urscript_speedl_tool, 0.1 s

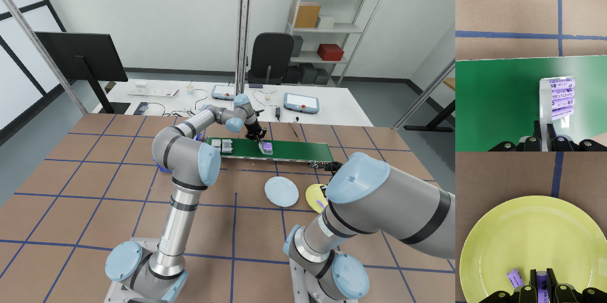R 534 880 469, -1 100 3, 100 1 7, 13. L 204 803 782, 42 91 -4, 90 -42 -7, 9. Camera 936, 1 75 66, 100 -2 0

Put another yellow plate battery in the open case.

speedl(in_tool([0.019, -0.003, -0.005, 0.00, 0.00, 0.12]), a=5) # right
rq_move(254) # right
speedl(in_tool([0.000, 0.000, 0.000, 0.00, 0.00, 0.00]), a=5) # left
rq_move(254) # left
